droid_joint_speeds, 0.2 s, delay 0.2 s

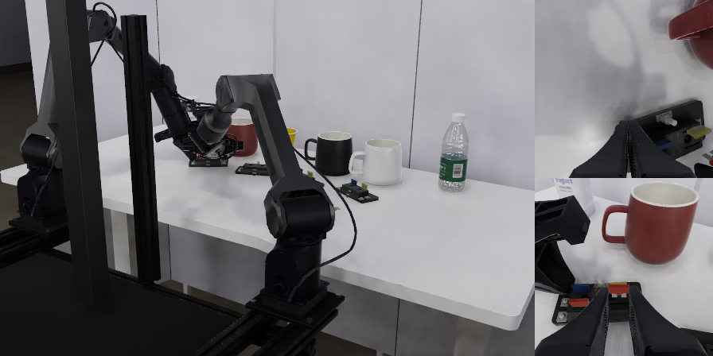R joints 56 138 -96 62 -27 -52, 410 184 48, 77 49 -40, 54 -84 -1, 16. L joints 0 109 -66 -21 35 -11, 411 264 19, 30 -20 -93, 38 -87 31, 0. Camera -826 -796 500, 79 53 -32, 56 -83 0

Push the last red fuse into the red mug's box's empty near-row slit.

[0.02, 0.02, -0.01, 0.02, -0.02, -0.04, 1.00, 0.00, 0.00, 0.00, 0.00, 0.00, 0.00, 1.00]
